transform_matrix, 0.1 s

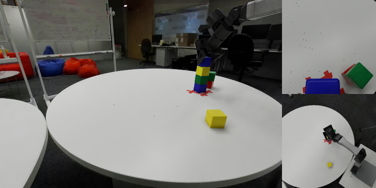R 482 -95 170, 62 -30 -73, -42 -91 1, 74. Camera 151 660 303, 69 -61 -39, -66 -75 -1
matrix: 0.664 -0.423 0.617 0.482 -0.302 -0.906 -0.296 -0.095 0.685 0.010 -0.729 0.170; gripper: 0.074

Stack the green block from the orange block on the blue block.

matrix: 0.668 -0.420 0.615 0.451 -0.302 -0.908 -0.291 -0.082 0.680 0.009 -0.733 0.180
